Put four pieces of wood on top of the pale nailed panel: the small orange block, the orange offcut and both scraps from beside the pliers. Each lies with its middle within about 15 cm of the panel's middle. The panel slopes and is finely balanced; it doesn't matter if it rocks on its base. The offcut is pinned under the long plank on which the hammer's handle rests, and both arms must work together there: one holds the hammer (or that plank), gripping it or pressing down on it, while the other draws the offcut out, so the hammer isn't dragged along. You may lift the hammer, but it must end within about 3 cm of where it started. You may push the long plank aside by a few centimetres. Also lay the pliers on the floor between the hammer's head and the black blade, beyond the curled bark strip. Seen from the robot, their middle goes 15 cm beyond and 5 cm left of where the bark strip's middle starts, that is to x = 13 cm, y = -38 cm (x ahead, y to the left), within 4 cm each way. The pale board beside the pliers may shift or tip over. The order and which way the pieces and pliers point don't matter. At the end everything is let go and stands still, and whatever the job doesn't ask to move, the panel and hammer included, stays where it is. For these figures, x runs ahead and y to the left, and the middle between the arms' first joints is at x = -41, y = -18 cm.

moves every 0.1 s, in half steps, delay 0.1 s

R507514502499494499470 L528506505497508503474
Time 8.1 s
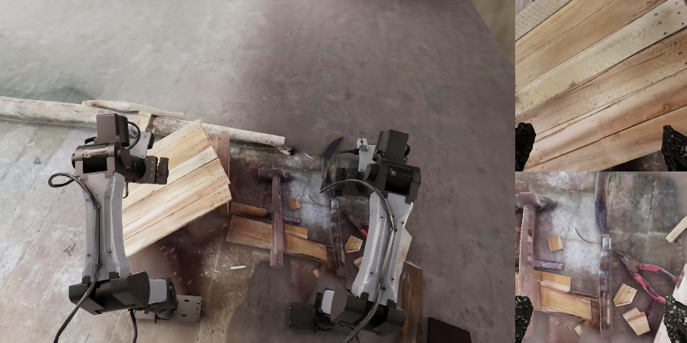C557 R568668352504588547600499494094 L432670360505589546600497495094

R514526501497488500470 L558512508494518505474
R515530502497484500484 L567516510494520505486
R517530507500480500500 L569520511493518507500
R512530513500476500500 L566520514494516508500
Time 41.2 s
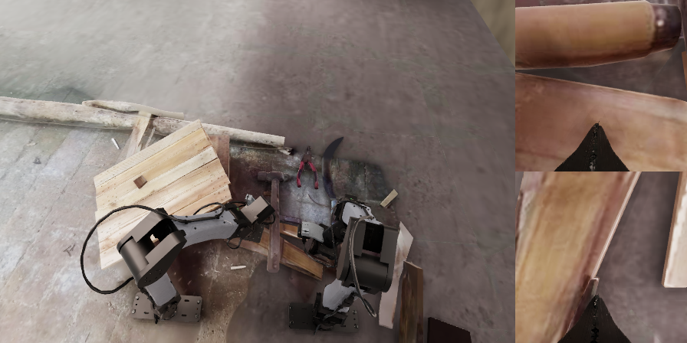C557 R549741328459590487518522596000 L499739348511594533595499469000

R497504487493504507500 L490518495
R502502514505506509500 L490518495
R499502514505506509500 L489518496
R502502536514506509500 L489518496
R505502551522506510500 L490516495
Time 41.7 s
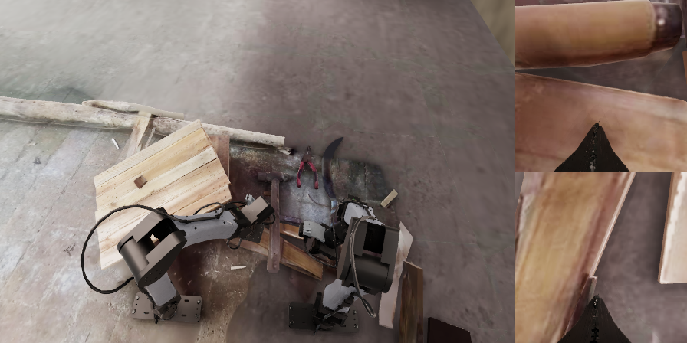C557 R549741329456589489520521596000 L499739348511594533595499469000

R512502564526506509500 L490516495
R513504560524504506500 L492516497
R512506562524502503500 L490516495
R512508559522502504500 L490516495
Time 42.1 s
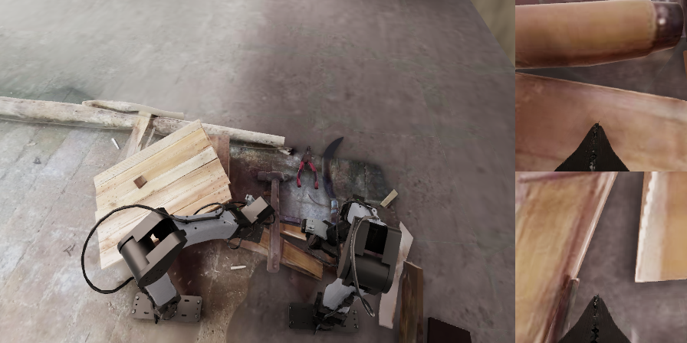C557 R550740333451587497522515596000 L499739348511594533595499469000

R512508559521502503500 L489516496
R513506557521502503500 L490516495
R514506555521502500500 L490516495
R514506552520502501500 L489516496
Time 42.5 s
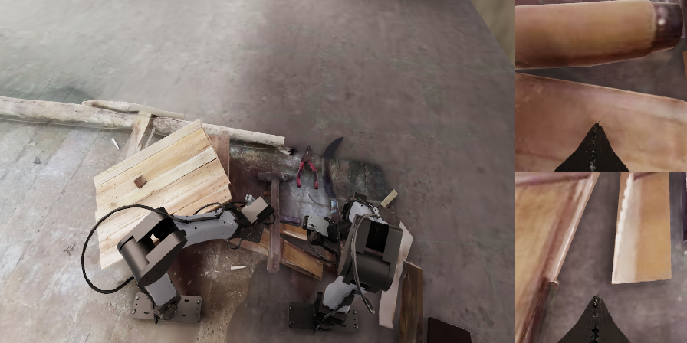C557 R550740337449586503523510597000 L499739348511594533595499469000

R513506550520504501500 L490516495
R513506550520504501500 L490516495
R510506545516502500500 L490516495
R510508539513502499500 L490516495
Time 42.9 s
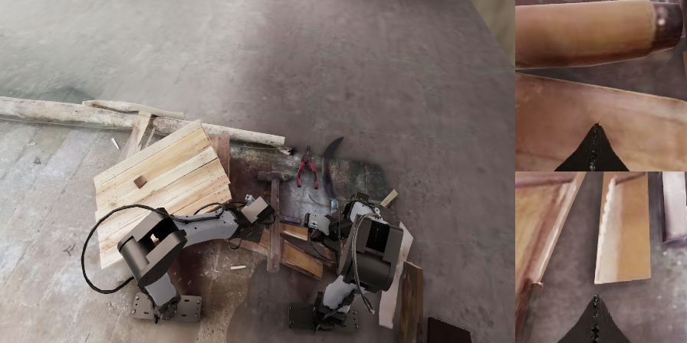C557 R551739339448585508524506597000 L499739348511594533595499469000

R509508535510500499500 L490516495
R509508532510500499500 L490516495
R509508532509500498500 L490514495
R509508532509500498500 L489514494
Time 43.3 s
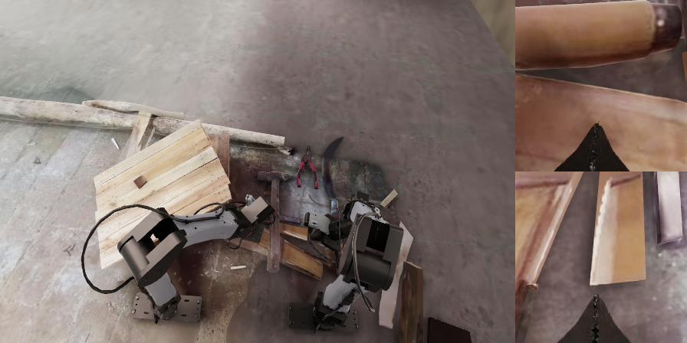C557 R551739340447585509524505597000 L500739348512593534595499469000

R511508530509500498500 L489514494
R511508530509500498500 L488514495
R510508529509500498500 L489514494
R511508530509502498500 L489514494
R510508529509502498500 L489514494
R510508529509502498500 L489514494
R510508529509502498500 L489514494
R510508529509502498500 L489514494496502504500
R510508529509502498500 L489514494
R508508527509500498500 L489514494496500504500
R506504522506500498500 L488514492496500504500
R503502513 L488514492496500504500
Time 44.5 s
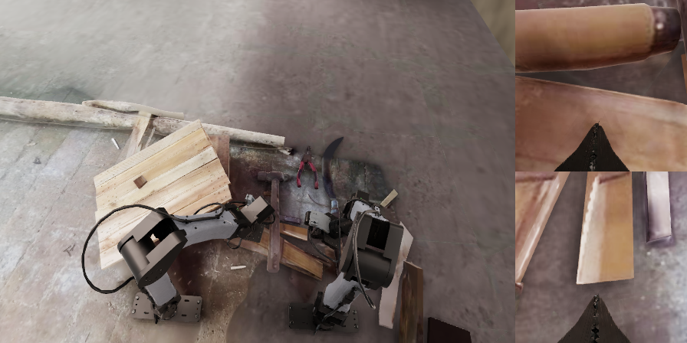C557 R552740343448585511524502597000 L500739349512593534595499469000

R502500509 L488514492496500504500
R501500504 L486514491494500505500
R501500504 L486514491494500505500
L486514491494500505500
L486514491494500505500
L486514491494500505500
L486514491494500505500
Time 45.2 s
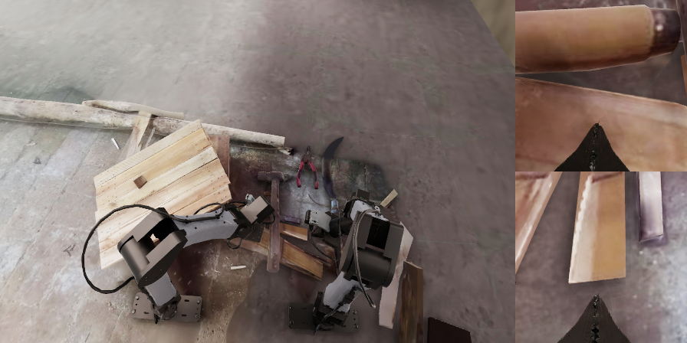C557 R552740344449585512524500597000 L500739349512593534595499469000

L486514491494500505500
L486514491494500505500
L486514491494500505500
R499500501500500500540 L486514491494500505500
R500500500500502500540 L486514491494500505500
R500500500500502500540 L486514491494500505500
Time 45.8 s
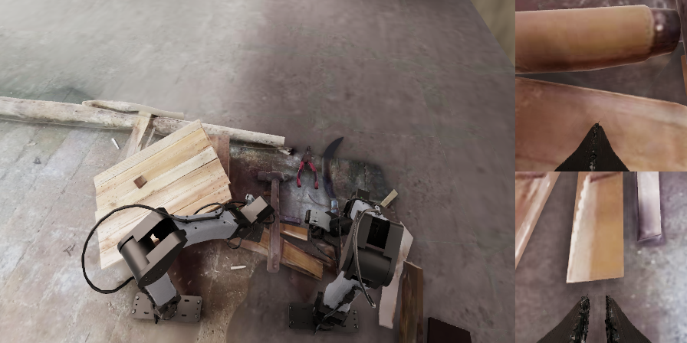C557 R552740344449585512524500597026 L500739349512593534595499469000

R500500500500502500527 L486514491494500505500
R499500499499500501519 L486514491494500505500
R499500499499500501506 L486514491494500505500
L486514491494500505500
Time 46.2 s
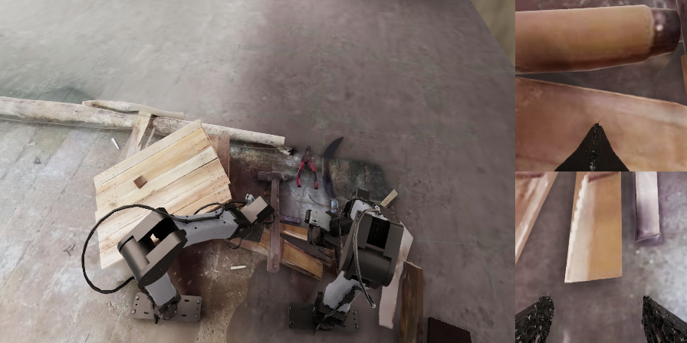C557 R552741344449585513524500597064 L500739349512593534595499469000

L486514491494500505500
L486514491494500505500
R490504498 L486514491494500505500
R483508502 L486514491494500505500
R473508505 L486516491494500505500
R466508504 L486514491494500505500
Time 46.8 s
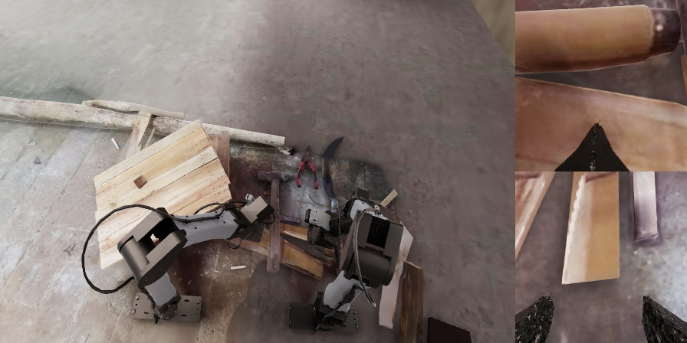C557 R552741345449585513524500597065 L500739349512593534595499469000

R466508501 L486514491494500505500
R475506496 L486514491494500505500
R479506494 L486514491494500505500
R479506494 L486514491494500505500
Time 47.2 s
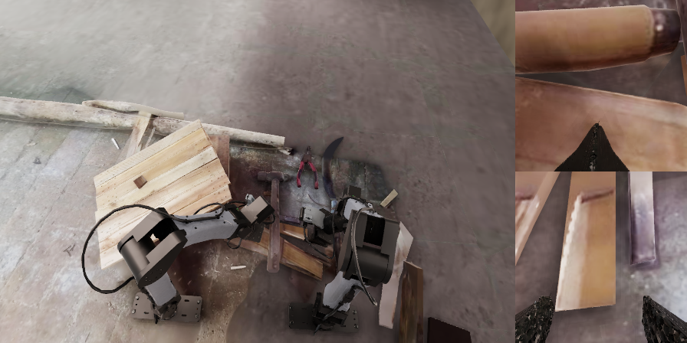C557 R548741347449585513524500597065 L500739349512593534595499469000

R476506494 L486514491494500505500
R475504493 L486516491494500505500
R476504494 L486514491494500505500
R483502493 L486514491494500505500
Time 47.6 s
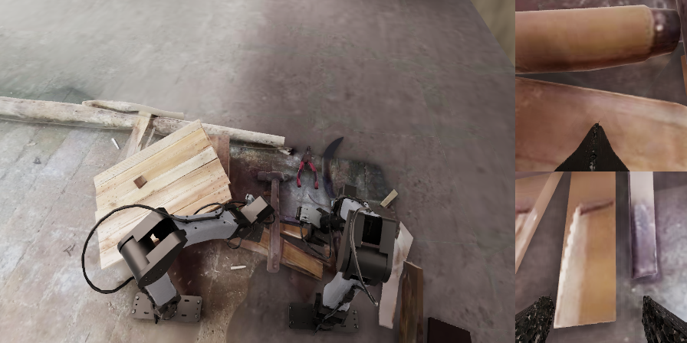C557 R545742347449585512524501597065 L500739349512593534595499469000

R488502492 L486514491494500505500
R492500491 L486514491494500505500
R492500491 L486514491494500505500
R492500491 L486514491494500505500
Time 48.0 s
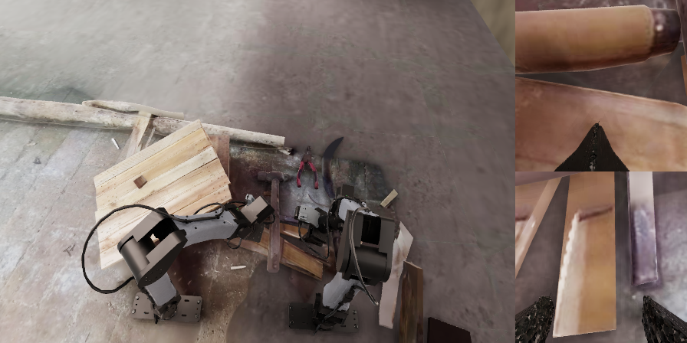C557 R544742348449585512525501597065 L500739349512593534595499469000

R492500491 L486514491494500505500
R492500491 L486514491494500505500
R492500491 L486514491494500505500
R494500490 L486514491494500505500
R498500491 L486514491494500505500
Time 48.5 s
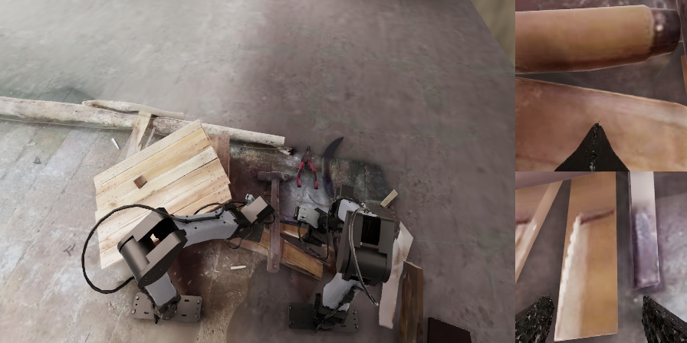C557 R543742347448584513525501597065 L500739349512593534595499469000

R499500496 L486514491494500505500
L486514491494500505500
L486514491494500505500
R501500499500500497460 L486514491494500505500
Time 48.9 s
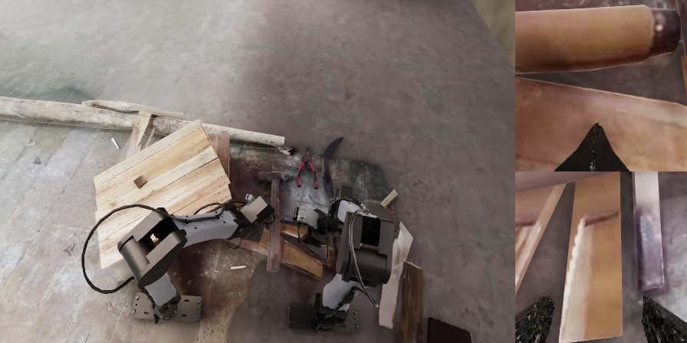C557 R543742347448584512525501597065 L500739349512593534595499469000

R501500499500500497460 L486514491494500505500
R503500497500500497460 L486514491494500505500
R503500497500500497460 L486514491494500505500
R504500499500500497460 L486514491494500505500
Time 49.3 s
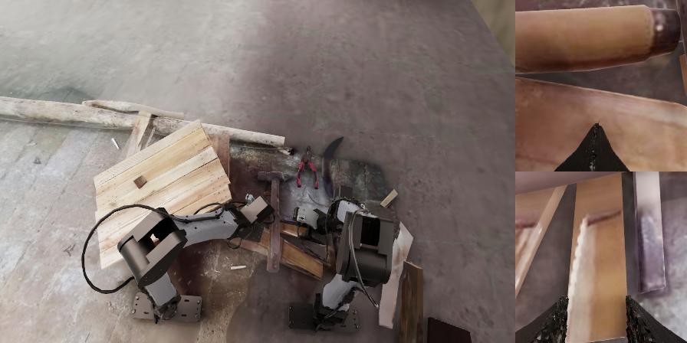C557 R543742347448584512525501597040 L500739349512593534595499469000

R504500499500500497460 L486514491494500505500
R511498498 L486514491494500505500
R520498496 L486514491494500505500
R535496491 L486514491494500505500
R546494486 L486514491494500505500
R556490482 L486514491494500505500
R561486481 L486514491494500505500
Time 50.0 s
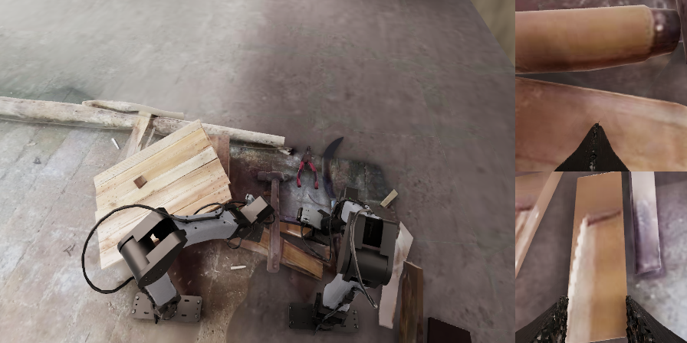C557 R547742346448584514527500596040 L500739349512593534595499469000

R552472486499494499490 L486514491494500505500
R543462488499492499490 L486514491494500505500
R528448486496492498490 L486514491494500505500
R522434486494494500490 L486514491494500505500
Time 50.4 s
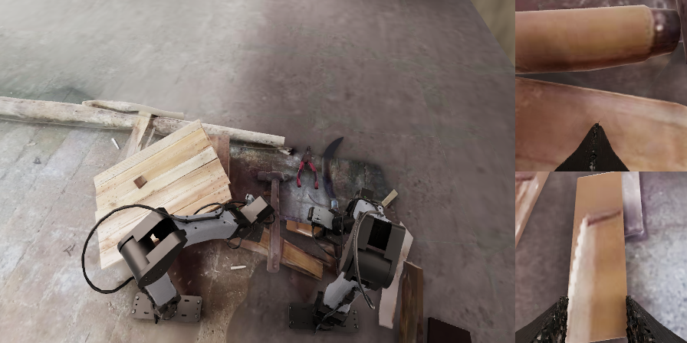C557 R554738346448584516527498596040 L500739349512593534595499469000

R509414486495496497490 L487482479497500505500
R499398487495498497490 L488448468498500504500
R471394483493500495490 L491408454504500502500
R447396480490502495490 L499370448513500497500
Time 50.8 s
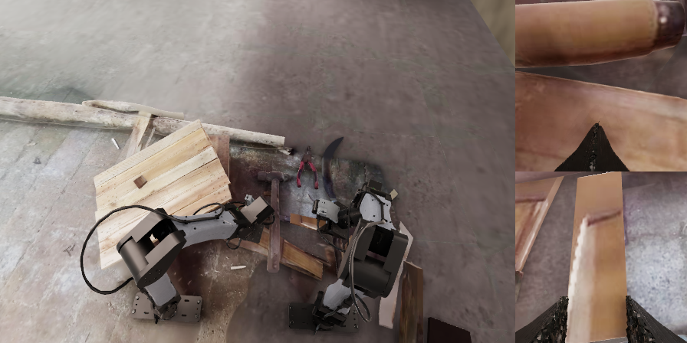C557 R556726347449584518526495596040 L499738347511594533595500469000

R421402477488504495490 L503344449525496492500
R415404479488510495490 L499338453530492492500
R416406484488514495490 L456352462526480496500
R418408489489518494490 L418368471520468498500
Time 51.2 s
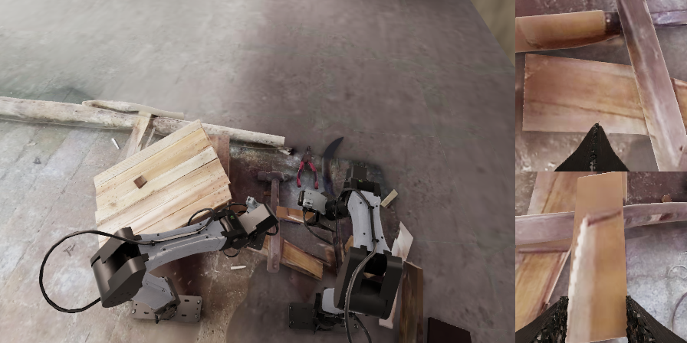C557 R541710346449584517523494597040 L502719337518590540594497465000

R432418493491520492490 L390396488513462502500
R445430495491520492490 L384418496507462505500
R456438499492520491490 L387436502501464504500
R477454501494518490490 L412450503501472504500
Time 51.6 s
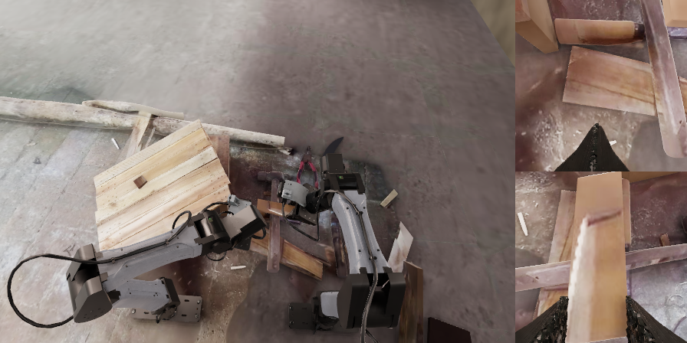C557 R527698345450585517525496597040 L489707334512588546598498479000

R476454503496516490490 L418448501503476503500
R470452502498516489490 L416446499503476500500
R456442504499514490490 L402440501504472499500
R471454510501512492490 L422446497504478499500
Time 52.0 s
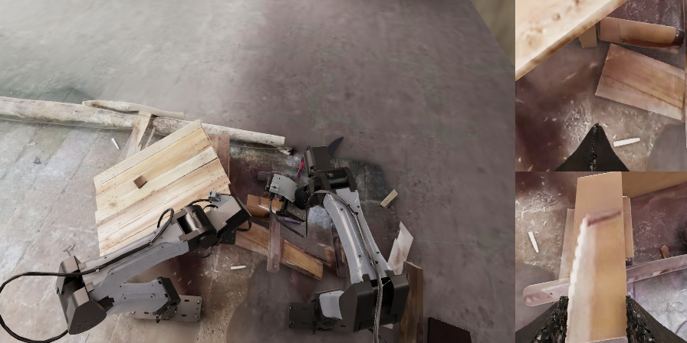C557 R519690344452586517528497596040 L478703335504589545600500492000

R469468514499514490490 L424450493501480499500
R461482516498516489490 L420456494500480500500
R441478515501514489490 L405452496500476500500
R461480519502514490490 L428456489501486499500
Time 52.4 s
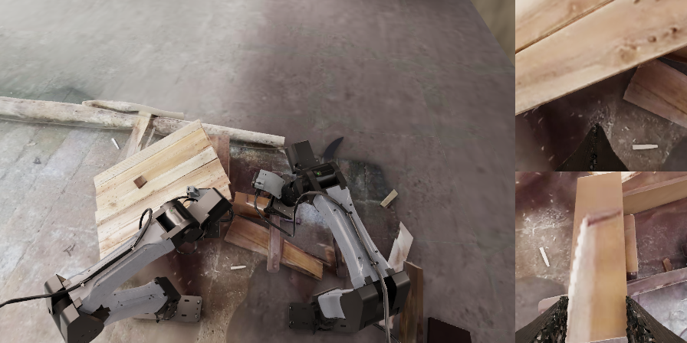C557 R510685343453587516529498596040 L465699337497589545600500507000

R460486527506516492490 L431458486501490499500
R451494530506516492490 L426462486500488500500
R432498531509514492490 L412460488500482500500
R445492538512514495490 L437462486501490499500
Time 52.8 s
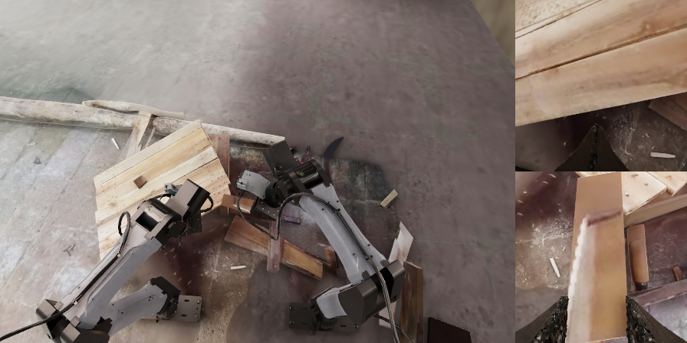C557 R501684341457589514531500595040 L453697337491590543598501520000

R446490545516516497490 L441462485503494500500
R438488547517516495490 L436462488503492500500
R421488546519514497490 L418460489504486499500
R435488544517512498490 L441462488504492499500
